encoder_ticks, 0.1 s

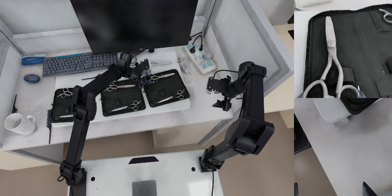R joints -26 88 79 -81 -21 -94, 264 -367 170, 12 32 -94, 92 -39 -1, 69. L joints -28 140 116 -26 45 41, 467 -80 81, 4 -83 -55, -100 -8 4, 57. Camera -82 -22 917, 46 -3 -89, -9 -100 -1
1753,3052,2942,1130,1813,981,69,1728,3646,3367,1750,2556,2520,57

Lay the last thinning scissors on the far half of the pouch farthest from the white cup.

1753,3052,2942,1130,1813,981,70,1725,3651,3352,1781,2575,2519,71
